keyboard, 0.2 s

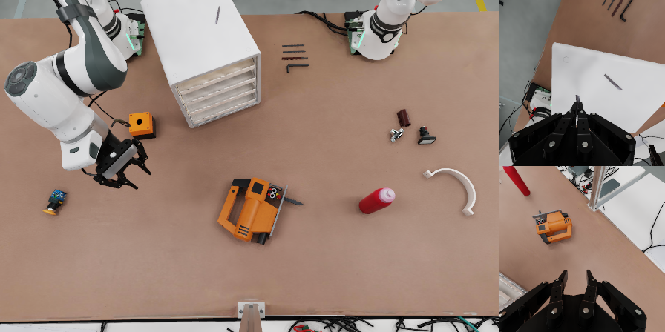R -298 753 236, 30 93 -23, -60 0 -80, 45. L -183 654 817, -23 96 -17, 56 -1 -83, 6. Camera 1010, -1 94 34, 100 1 0

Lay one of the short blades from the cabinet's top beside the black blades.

R> x1 L> d40 r10 w16 i4 q11 x5
